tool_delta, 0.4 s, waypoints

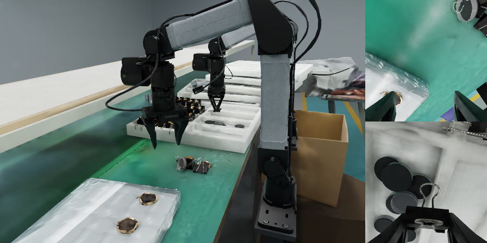R 137 315 1126, 0 100 -1, 17 1 99, 42. L -45 278 669, 2 100 -2, 95 -2 31, 59. Camera 411, 0 32 95, 100 1 0

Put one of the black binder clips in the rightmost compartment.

R484625509503501517494 L576559492503502525506
